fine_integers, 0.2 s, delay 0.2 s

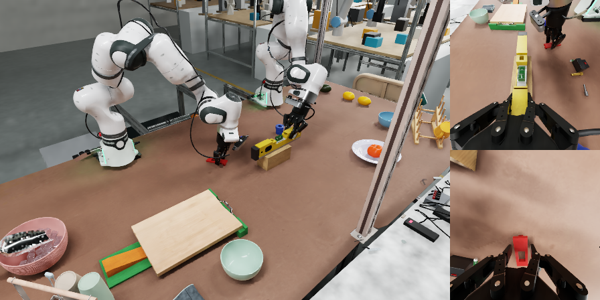R 314 -154 23, -19 -8 -98, 40 -92 0, 48. L 460 153 118, 2 -56 -83, -100 -1 -2, 33. Camera 1270 -850 857, -67 51 -55, 61 79 -1
31436,-15350,2272,30189,6357,-3090,4841,46046,15305,11758,18887,-18861,5992,3345

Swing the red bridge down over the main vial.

31402,-15496,2276,30193,6351,-3065,874,46056,15306,11767,18887,-18862,5994,16
